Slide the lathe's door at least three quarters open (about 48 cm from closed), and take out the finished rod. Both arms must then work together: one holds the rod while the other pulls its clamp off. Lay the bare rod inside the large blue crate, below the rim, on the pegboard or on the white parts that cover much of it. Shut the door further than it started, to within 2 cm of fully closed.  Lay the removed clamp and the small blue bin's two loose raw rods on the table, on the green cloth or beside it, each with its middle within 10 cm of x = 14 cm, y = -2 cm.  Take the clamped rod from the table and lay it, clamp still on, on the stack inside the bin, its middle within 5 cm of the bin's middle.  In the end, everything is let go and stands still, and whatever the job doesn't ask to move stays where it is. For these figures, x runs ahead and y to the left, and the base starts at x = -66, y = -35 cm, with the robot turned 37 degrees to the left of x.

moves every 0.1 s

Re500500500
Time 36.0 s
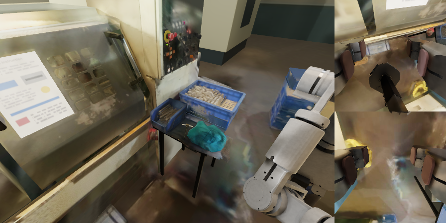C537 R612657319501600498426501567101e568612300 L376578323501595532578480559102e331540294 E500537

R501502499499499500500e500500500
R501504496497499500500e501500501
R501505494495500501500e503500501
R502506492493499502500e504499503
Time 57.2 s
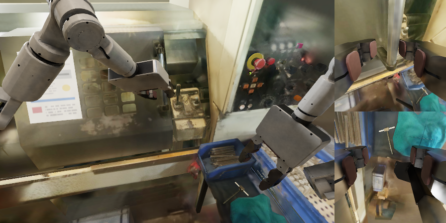C537 R584639339490599505530508405101e634598312 L493591401526569568596479484058e394559329 E500537

L491500498500499501500
L491500499
L488500497499499501500
L486499497499498501500
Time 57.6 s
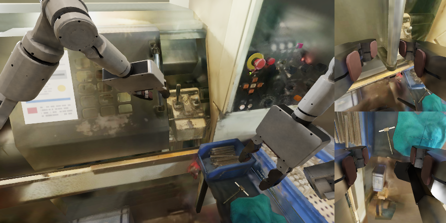C537 R584639339490599505530508405101e634598312 L488591400524570568597480486058e392559329 E500537

L487499497
L487500497500499500500
L486500497499498501500
L486499498
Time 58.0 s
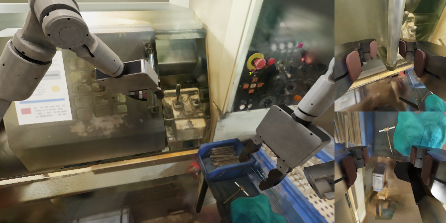C537 R584639339490599505530508405101e634598312 L483591399522570568597481488058e390558328 E500537

L492499499
L491500498500499501500
L488500497500498501500
L487500497
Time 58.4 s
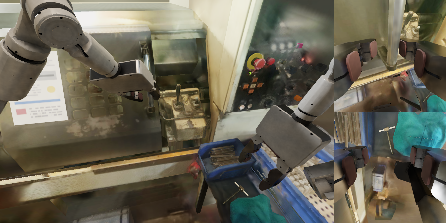C537 R584639339490599505530508405101e634598312 L477591398520571568598482490058e387558328 E500537

L486500497499498501500
L486500497
L487499497
L486499497500498501500
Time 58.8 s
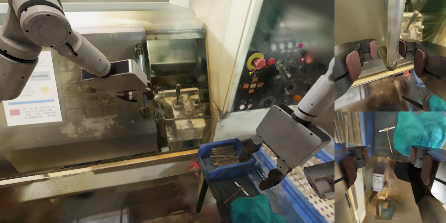C537 R584639339490599505530508405101e634598312 L471591397517572568598483492058e384558328 E500537

L491500499
L492500498
L488500497499499500500
L487499497
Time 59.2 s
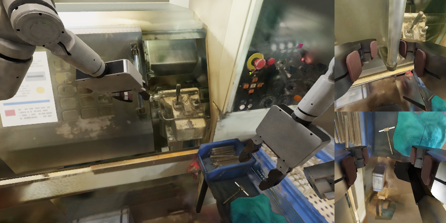C537 R584639339490599505530508405101e634598312 L467591396516572568599484494058e382557327 E500537

L486500497499498501500
L486500497
L487499497500499501500
L487500497500499501500
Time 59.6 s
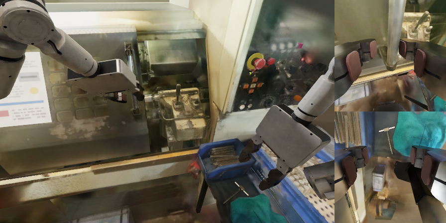C537 R584639339490599505530508405101e634598312 L461591394513573567599485496058e379557327 E500537

L492500498
L491499499499499501500
L488500498
L487500497500498501500
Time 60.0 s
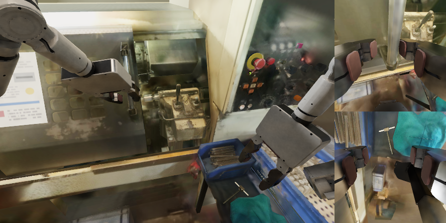C537 R584639339490599505530508405101e634598312 L457591393512574567599486498058e377557326 E500537

L486500497
L487499497499499500500
L486500497499498501500
L486499497
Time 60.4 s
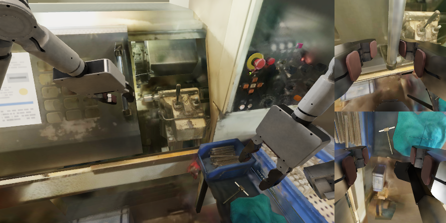C537 R584639339490599505530508405101e634598312 L451591392509574566599488500058e375557326 E500537

L492499498
L492500498499499500500
L488500497499498501500
L486500497
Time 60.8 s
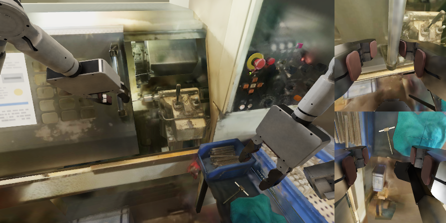C537 R584639339490599505530508405101e634598312 L446591391507575566599489502058e372556325 E500537

L486499497500499501500
L486500497499498501500
L487500497
L487499497500499501500
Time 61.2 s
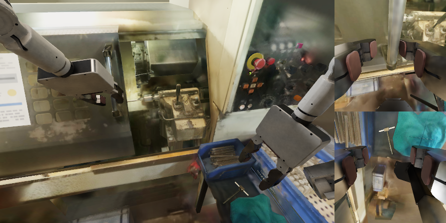C537 R584639339490599505530508405101e634598312 L441591390505575566599490504058e370556324 E500537

L491500498
L492500498500499500500
L488500498499498500500
L487499497
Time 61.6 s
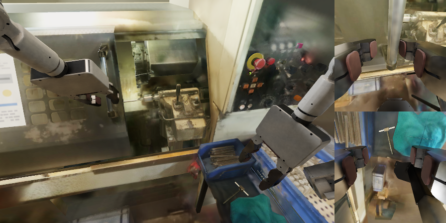C537 R584639339490599505530508405101e634598312 L436591388503576565599490506058e367556324 E500537

L486499497500498501500
L486500497
L487500497499499501500
L486500497
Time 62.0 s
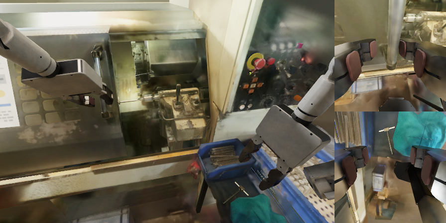C537 R584639339490599505530508405101e634598312 L430591387501576565599492508058e365556323 E500537

L492499498
L492499498500498501500
L488500497
L487500497499499501500
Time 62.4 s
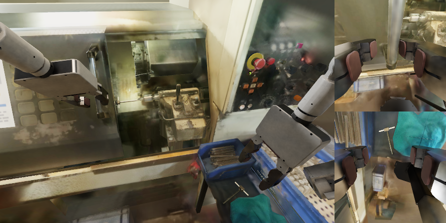C537 R584639339490599505530508405101e634598312 L425591386499577564599493510058e362556322 E500537

L486500497
L486500497500498500500
L486500497500498501500
L487499497499498501500
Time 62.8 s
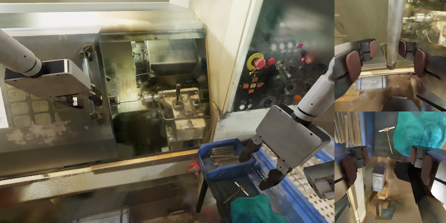C537 R584639339490599505530508405101e634598312 L419591384496577564599494513058e359556320 E500537

L492499498
L492499498
L488500498500499501500
L486500497
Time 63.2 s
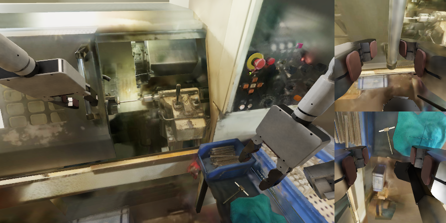C537 R584639339490599505530508405101e634598312 L415591383495577563599495514058e357556319 E500537

L486500497499498501500
L486500497
L487499497
L486499497500498501500
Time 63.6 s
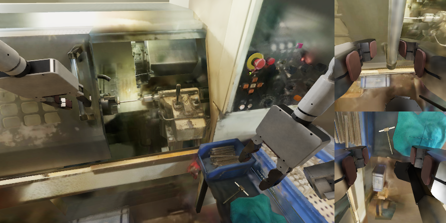C537 R584639339490599505530508405101e634598312 L409591382492578562599496516058e354556318 E500537

L491500498e500502500
L493500498
L491500497
L500489491499500500513
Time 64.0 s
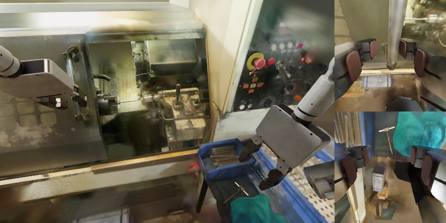C537 R584639339490599505530508405101e634598312 L405590380491578562598498518063e354555317 E500537

L512478485499500500515
L517466479501501500493
L517460472501501500489
L510476484
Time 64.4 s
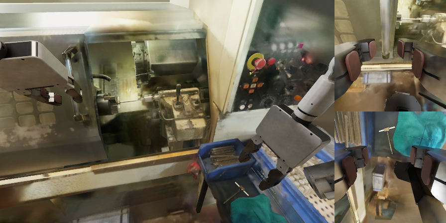C537 R584639339490599505530508405101e634598312 L411577371491578562598497517060e361545320 E500537

L505493497
hold
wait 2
L504500504500498497500e501501501
L517500516500495491500e507506504
